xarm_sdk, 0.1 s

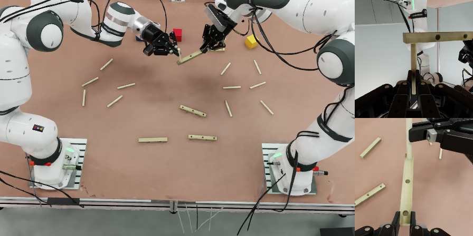R 428 -118 241, -30 54 -79, 88 48 0, 17. L 374 -2 282, -66 -75 4, 75 -65 9, 8. Camera -315 0 1169, 40 -1 -91, 2 -100 2
right.set_servo_cartesian([427.6, -118.5, 241.4, 179.9, -37.9, 119.0])
right.set_gripper_position(165)
left.set_servo_cartesian([374.5, -2.5, 282.0, 65.6, 84.2, -65.2])
left.set_gripper_position(74)

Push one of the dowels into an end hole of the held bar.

right.set_servo_cartesian([427.0, -118.1, 243.1, 179.8, -37.9, 119.2])
right.set_gripper_position(3)
left.set_servo_cartesian([372.9, -5.0, 280.1, 64.2, 83.6, -66.2])
left.set_gripper_position(4)
